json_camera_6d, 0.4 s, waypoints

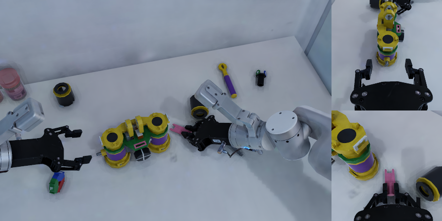R 57 52 829, -69 1 72, 50 -72 48, 12. L -180 75 703, 80 -4 60, 43 74 -52, 60. Camera 744, 0 -54 -84
{"right": {"position": [0.057, 0.052, 0.829], "rotation": [-0.524, -0.693, -0.495, 0.497, -0.720, 0.484], "gripper": 0.012}, "left": {"position": [-0.180, 0.075, 0.703], "rotation": [0.428, -0.671, -0.605, 0.426, 0.741, -0.519], "gripper": 0.060}}

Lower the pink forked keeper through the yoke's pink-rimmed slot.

{"right": {"position": [0.071, 0.024, 0.774], "rotation": [-0.735, -0.326, -0.594, 0.169, -0.937, 0.305], "gripper": 0.000}, "left": {"position": [-0.179, 0.078, 0.702], "rotation": [0.098, -0.906, -0.413, 0.658, 0.370, -0.656], "gripper": 0.061}}
